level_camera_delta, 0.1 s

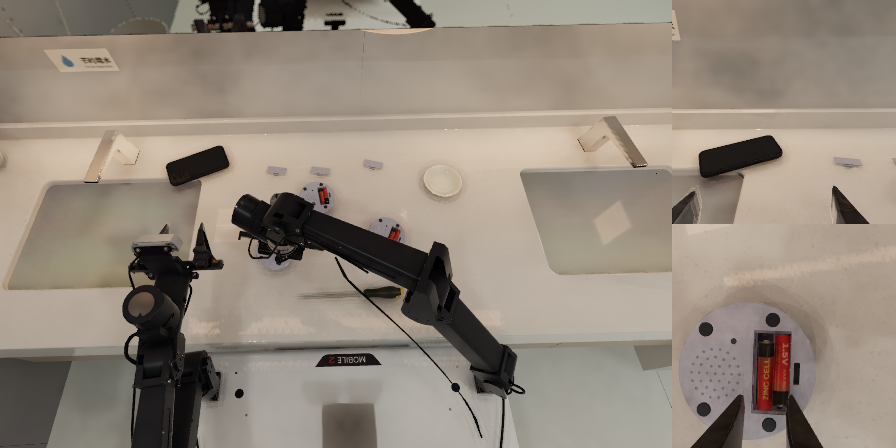R -124 744 344, -14 95 28, 98 18 -11, 20. L -298 635 330, -2 2 100, 100 -4 2, 64. Camera 826, -1 88 48, 100 1 0

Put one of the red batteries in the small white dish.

R499505505500500499501 L500500500500500500499
